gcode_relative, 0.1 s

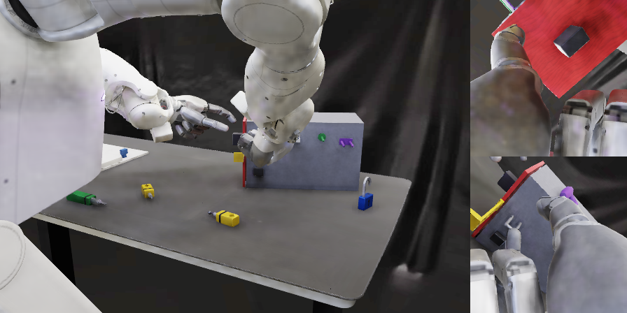R 427 -285 167, 65 76 0, 0 -1 100, 33, tips -45 -78 197, -41 -118 196, -23 -77 97, -3 -80 91, 15 -86 82. L 530 -141 134, 22 -81 -55, 94 33 -10, 97, tips -57 47 199, -60 162 196, -20 77 100, 0 78 93, 19 82 85. Camera -416 -695 397, 84 46 -29, 48 -87 0

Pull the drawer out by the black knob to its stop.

T1 G91 G1 X0.0 Y0.0 Z0.0 A0.0 B0.0 C0.0 S36.0
T2 G91 G1 X-0.2 Y0.3 Z-0.3
